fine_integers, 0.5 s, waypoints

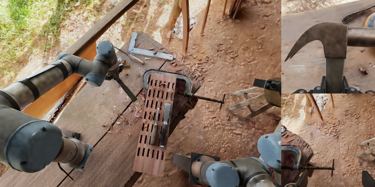R 376 -460 413, 45 0 -89, -1 -100 -1, 87. L 431 190 77, -1 0 -100, 77 -64 -1, 28. Camera 80 -26 1013, 28 5 -96, 18 -98 0
37571,-46016,41321,-30527,247,-7327,8695,43070,19040,7665,-28431,-13270,112,2792

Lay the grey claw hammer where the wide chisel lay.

37572,-46018,41325,-30528,246,-7328,8760,42600,18509,8022,-28599,-12956,-19,0
